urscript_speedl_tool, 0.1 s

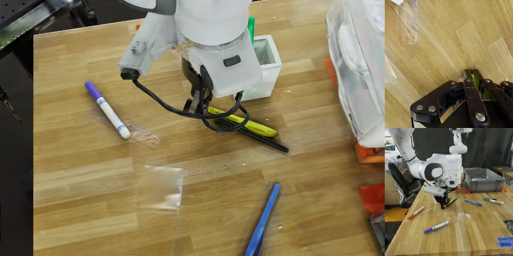R 20 525 309, -3 100 3, 38 -1 93, 10. Camera 539, 0 89 45, 100 0 0

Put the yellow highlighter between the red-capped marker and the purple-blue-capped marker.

speedl(in_tool([0.094, 0.000, -0.012, 0.05, -0.04, 0.00]), a=5)
rq_move(255)
